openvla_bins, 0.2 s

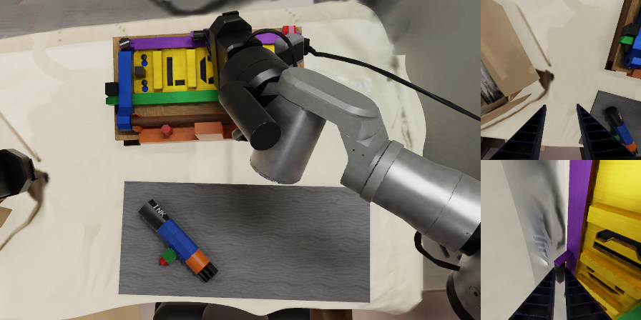R -50 -199 690, -32 -59 74, 5 77 64, 15. L -315 20 599, -7 -11 99, 97 -25 5, 44. Camera 749, 3 -10 -100

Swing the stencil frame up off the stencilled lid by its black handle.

127 128 126 128 128 128 0 128 128 128 128 128 128 110
